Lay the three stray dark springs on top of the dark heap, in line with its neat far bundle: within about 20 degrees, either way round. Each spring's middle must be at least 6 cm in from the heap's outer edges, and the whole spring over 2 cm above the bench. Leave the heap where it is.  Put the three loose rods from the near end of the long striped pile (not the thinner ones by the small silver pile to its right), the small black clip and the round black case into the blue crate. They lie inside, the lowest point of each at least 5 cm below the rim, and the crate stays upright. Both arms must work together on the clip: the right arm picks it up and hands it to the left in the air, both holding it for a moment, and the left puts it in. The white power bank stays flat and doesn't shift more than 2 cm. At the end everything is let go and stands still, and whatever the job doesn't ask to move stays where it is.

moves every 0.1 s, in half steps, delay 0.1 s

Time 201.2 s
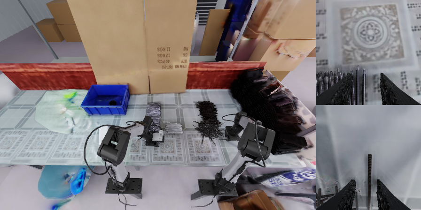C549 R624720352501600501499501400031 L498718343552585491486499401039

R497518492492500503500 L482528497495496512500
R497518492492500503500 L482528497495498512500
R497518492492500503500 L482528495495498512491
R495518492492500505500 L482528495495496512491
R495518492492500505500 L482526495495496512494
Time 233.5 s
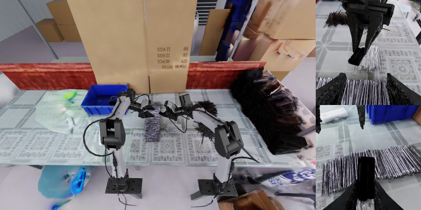C549 R507682381419556519525502597022 L492672378586551498498500400055

R444450476505468512490
R446450475505470512490
R454454473505472512490
R458456473505474512490
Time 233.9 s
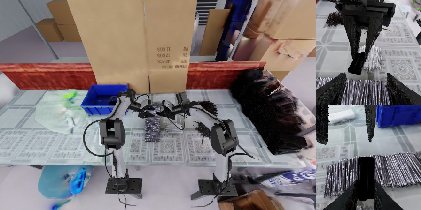C549 R502680381418556512516502599022 L492672378586551498498500400055

R462456474505476512490
R460454475503476512490
R460454475503476512490
R464456476505478512490
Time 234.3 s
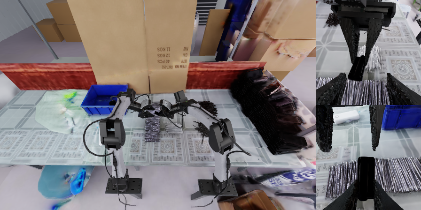C549 R500679381417556509512502599022 L492672378586551498498500400055

R470462474503482512490
R474464474503484512490
R476462475505484514490
R476462477505486514490
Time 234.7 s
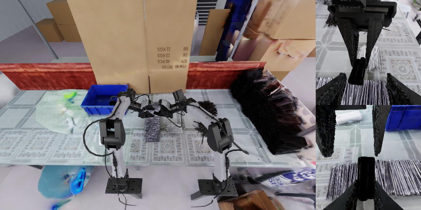C549 R499679381417556506510503599022 L492672378586551498498500400055

R477460479505486514490
R477462479505486514490
R477462479505486514490
R477462479505486514490
R477462479505486514490
R477462479505486514490
R479464481505488512490
R485468487505490510490
